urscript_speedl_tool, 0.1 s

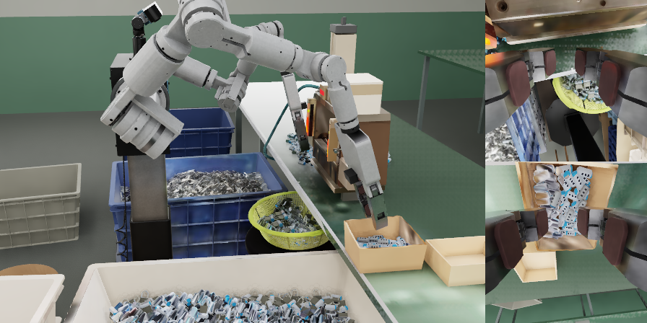R 361 643 1305, 33 94 12, -14 -8 99, 52. L 234 640 1906, 25 96 -14, -5 -13 -99, 40. Camera 769, 0 34 94, 100 0 0

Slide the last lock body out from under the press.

speedl(in_tool([0.005, 0.009, -0.062, 0.00, 0.00, 0.00]), a=5) # right
rq_move(123) # right
speedl(in_tool([0.000, 0.000, 0.000, 0.00, 0.00, 0.00]), a=5) # left
rq_move(163) # left
